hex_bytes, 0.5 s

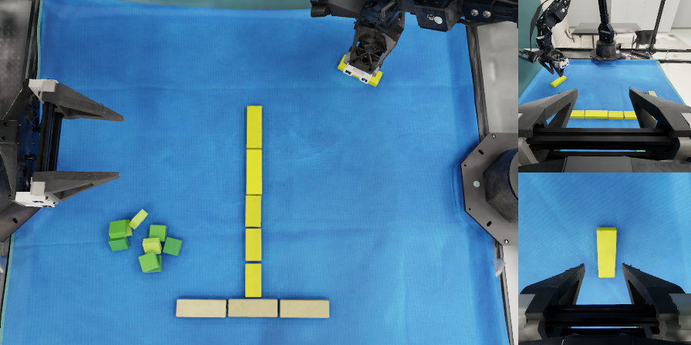R 210 745 394, -1 100 1, 45 -1 89, 47. L -173 523 159, 99 10 0, 0 -1 -100, 67. Camera 801, 2 97 23, 100 -2 0

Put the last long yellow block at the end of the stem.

7F77FB8098008008004AC800800800800800800000
